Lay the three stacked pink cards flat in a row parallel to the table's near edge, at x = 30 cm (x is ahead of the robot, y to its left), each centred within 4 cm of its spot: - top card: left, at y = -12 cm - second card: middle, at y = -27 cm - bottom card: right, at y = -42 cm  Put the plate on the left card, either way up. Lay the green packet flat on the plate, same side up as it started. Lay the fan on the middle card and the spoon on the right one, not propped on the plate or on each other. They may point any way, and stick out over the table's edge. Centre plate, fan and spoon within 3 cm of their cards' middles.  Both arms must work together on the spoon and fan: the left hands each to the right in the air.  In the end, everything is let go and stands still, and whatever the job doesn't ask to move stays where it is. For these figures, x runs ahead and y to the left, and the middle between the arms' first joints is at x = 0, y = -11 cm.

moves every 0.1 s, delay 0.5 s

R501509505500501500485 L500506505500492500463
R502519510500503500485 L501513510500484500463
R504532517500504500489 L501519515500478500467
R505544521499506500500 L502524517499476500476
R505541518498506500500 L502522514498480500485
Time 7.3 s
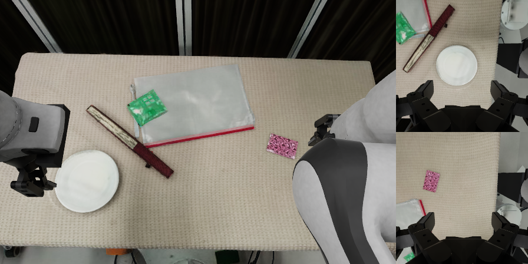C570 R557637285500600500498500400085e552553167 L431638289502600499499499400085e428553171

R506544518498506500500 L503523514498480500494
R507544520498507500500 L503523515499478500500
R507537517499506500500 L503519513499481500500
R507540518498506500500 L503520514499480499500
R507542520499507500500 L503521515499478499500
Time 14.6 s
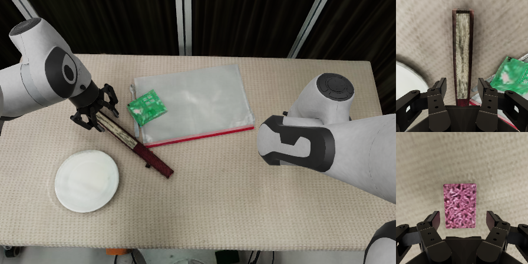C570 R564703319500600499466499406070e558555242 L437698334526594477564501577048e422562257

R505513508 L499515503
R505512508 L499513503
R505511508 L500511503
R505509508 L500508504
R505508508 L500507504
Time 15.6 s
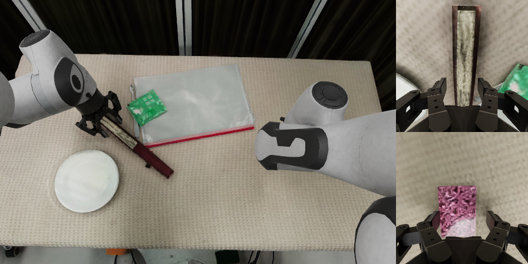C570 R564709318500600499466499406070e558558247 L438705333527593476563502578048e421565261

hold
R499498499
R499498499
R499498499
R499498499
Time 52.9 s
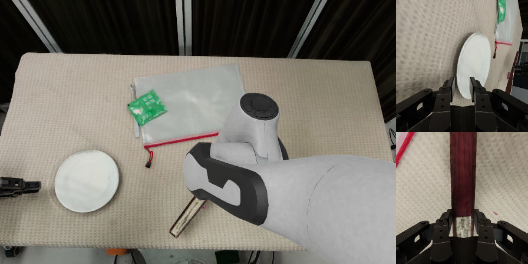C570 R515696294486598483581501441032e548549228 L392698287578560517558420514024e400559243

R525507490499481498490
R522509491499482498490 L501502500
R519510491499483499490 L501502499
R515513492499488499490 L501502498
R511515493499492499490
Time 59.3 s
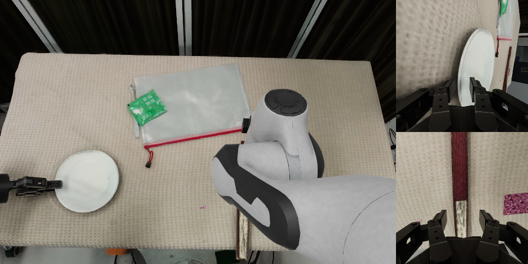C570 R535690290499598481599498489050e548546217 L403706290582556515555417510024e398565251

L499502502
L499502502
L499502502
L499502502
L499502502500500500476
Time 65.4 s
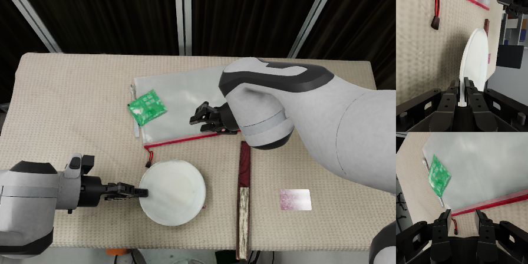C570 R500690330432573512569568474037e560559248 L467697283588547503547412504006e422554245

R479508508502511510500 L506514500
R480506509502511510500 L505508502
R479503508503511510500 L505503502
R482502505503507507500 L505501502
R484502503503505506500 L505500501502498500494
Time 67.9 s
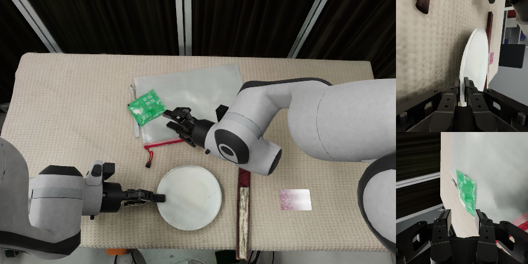C570 R479696336423541549520588458037e565573263 L476703280588547504547412502006e425558252

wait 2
L500503499
L500507499
L500508499
L500510500
L500509499500500500516
L500509500500500500516
L501508500500500499514
L501508500500500499506
L501508500
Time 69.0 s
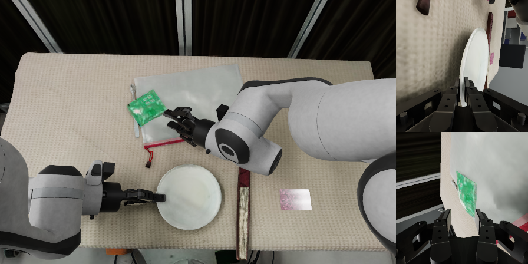C570 R480696337423541549520588458037e565573263 L476703280588547504547412502006e425558252

L501507500
L500507500
L500505501
L500503502
L499501502
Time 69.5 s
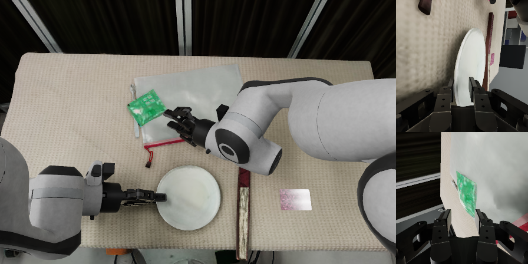C570 R480696337423541549520588458037e565573263 L476704280588547504547412502022e425558252

hold
hold
hold
L489498501
L478495500
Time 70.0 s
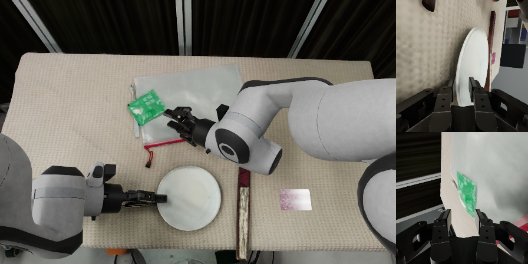C570 R480696337423541549521588458037e565573263 L476706280588547504547412502022e424560254

L469487501499501503500
L463479502497502506500
L458463508494503511500
L456449513491503516500
L457444525490503521500
L459444534489503525500
L469458540490502524500
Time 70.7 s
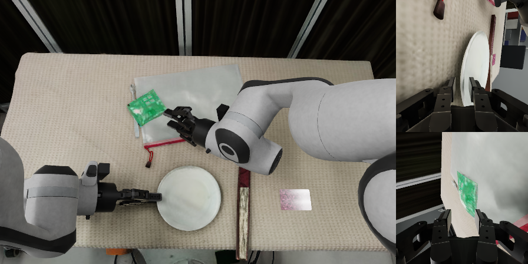C570 R480696337423541549520588458037e566573263 L471706281588547505547412502022e423559252

L478473542491502522500
L486488541491502520500
L492498542491502519500
L494503544491502518500
L494505547491502517500
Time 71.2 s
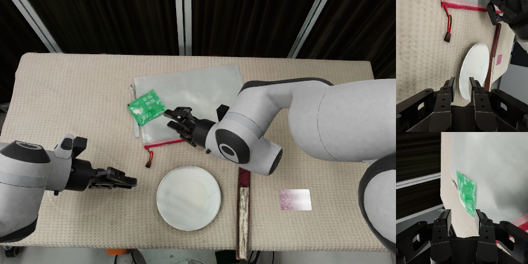C570 R480696337423541549520588458037e566573263 L455691291578562495562422508022e424551237

L496506535493501513500
L496505537493501513500
L495505539493501514500
L493503546493501516500
L496501536494501513500
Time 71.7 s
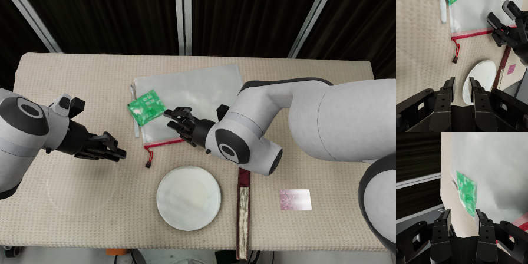C570 R480696337423541549520588458037e566573263 L449685307564576488577438512022e426550235

L497500538494501513500
L496499539493501513500
L494498545492501515500
L495497536494501512500
L495498539493501512500
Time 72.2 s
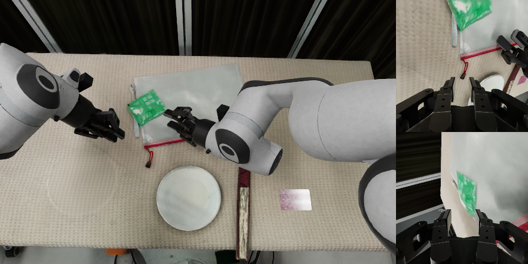C570 R480696337423541549520588458037e566573263 L447686321552583481585450514022e426554244

L494498541493501514500
L492498547492501516500
L495497538494500513500
L499503539494500514500
L502509540493501516500
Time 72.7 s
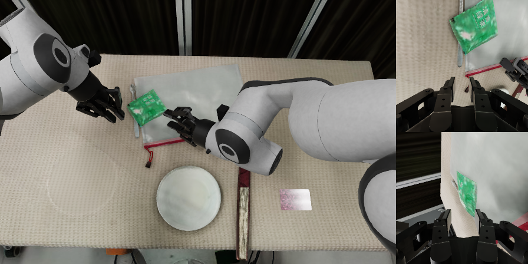C570 R480696337423541549520588458037e566573263 L445687334541588475591462515022e426560254

L504511543493501517500
L505509537494501515500
L507510532495500514500
L506510526496500513500
L505508523497500512500
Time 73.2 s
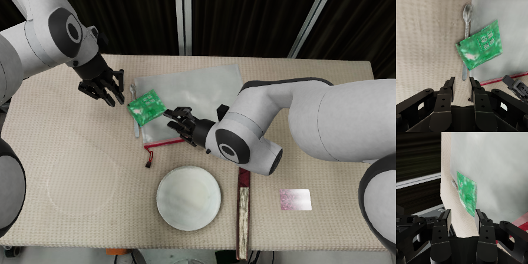C570 R480696337423541549520588458037e566573263 L444688347530590468595474515022e428568264

L505505521498500511500
L504502519498499510500
L503500517499499509500
L502498515499499509500
L502497514500499509500
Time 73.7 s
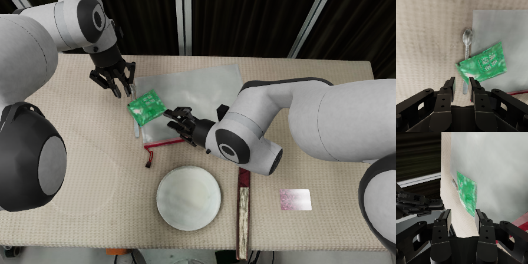C570 R480696337423541549520588458037e566573263 L447695356518590461598487514022e432580275

L502496514500499509500
L503496513500499509500
L502494511500499508500
L501493510500499507500
L500491508501499507500
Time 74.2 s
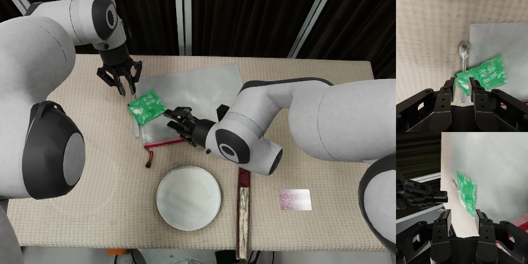C570 R480696337423541549520588458037e566573263 L449699360513590458599492514022e435588279

L499490508501499506500
L499489507501499506500
L499488507501499506500
L500490505501500505500
L500493503501500503500
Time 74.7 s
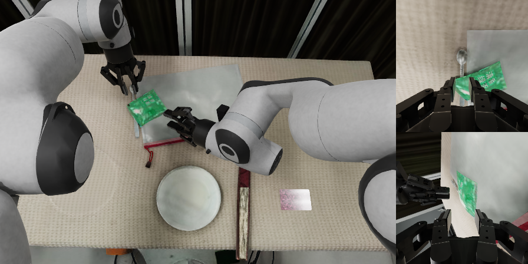C570 R480696337423541549520588458037e566573263 L450701361511590457599495514022e436592281

L500497501
hold
L498500498
L498500498
hold
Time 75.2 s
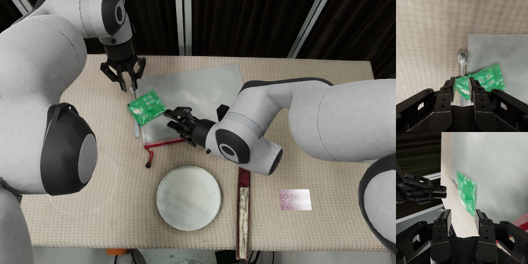C570 R480696337423541549520588458037e566573263 L450699363507590458599499514022e437592281

hold
L501500498
L501500498
hold
hold
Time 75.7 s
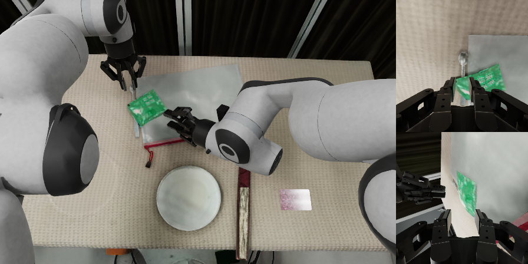C570 R480696337423541549520588458037e566573263 L449699364506591458599500514022e438592281

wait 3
L501498500
L502506499
L502512498
L503516498
L502518500
L502518502
L501518504
L501515506
L501514506
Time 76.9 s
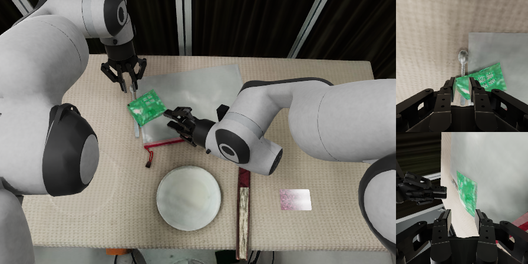C570 R480696337423541549520588458037e566573263 L450700362506590457599501514022e438592281

L501514507
L501514507
L501514507
L501513507
L501513507
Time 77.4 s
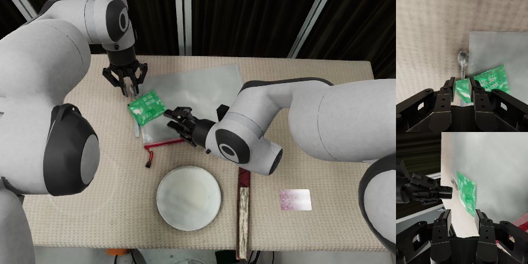C570 R480696337423541549520588458037e566573263 L450703361506590457599501514022e438593281

L501512507
L501510507
L502509507
L502509507
L501509507
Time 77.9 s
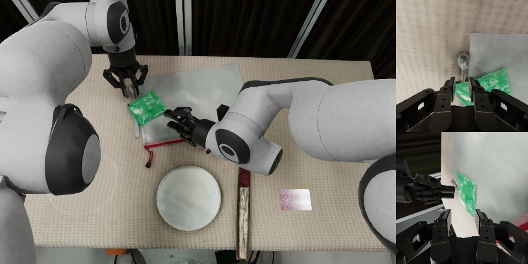C570 R480696337423541549520588458037e566573263 L450705361506590457599501514022e438593281

L501508506
L501506505
L501503505
L501502504
L501502503
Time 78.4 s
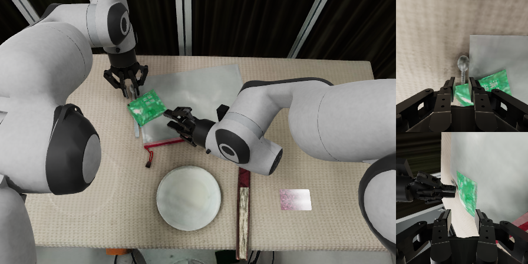C570 R480696337423541549520588458037e566573263 L450706361506590457599501514022e438594282

L501502502
L501502501
L500502500
L500502499
L500502498
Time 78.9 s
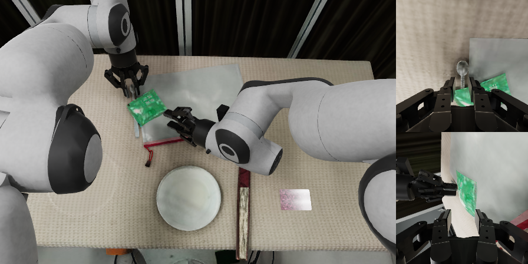C570 R480696337423541549520588458037e566573263 L450707362506591458599500514022e438595282

L500501498
L500501498
L500501498
L500501498
L500501498
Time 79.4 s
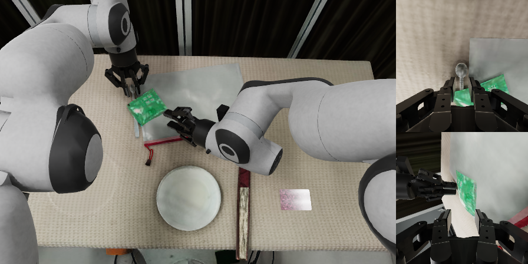C570 R480696337423541549520588458037e566573263 L450708363506591459599500514022e438596282

L500501498499500501478
L500501498499500501478
L498501498499500501482
L496502498500500502491
L497502498500500502494
L497502498500500502494
L497502498500500502494
L497502498
L497502498
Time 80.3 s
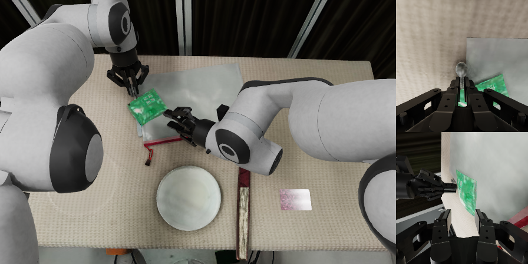C570 R480696337423541549520588458037e566573263 L451708363507591458599499514006e438596283

L497502498
L497502498
L497502498
L497502498
L497502498
L497502498
L497502498
L497502498
L497502498
L497502498
L497502498
L497502498
L497502498
L497502498
L497502498
L500496498
L503490499499500501494
L506484500
L509479500
L512475501
L515472503499500501494
L514472503
L513474503
L511478502
L509481501
L507483500
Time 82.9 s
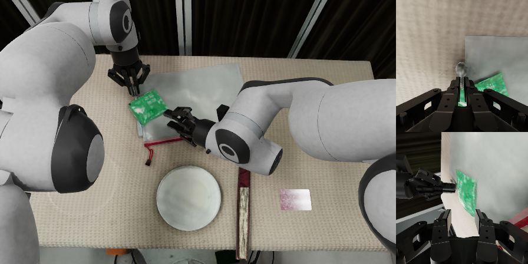C570 R480696337423541549520588458037e566573263 L452706363507590457599499513006e438596283

L506485500
L505485500
L505485500
L505485500
L504486500
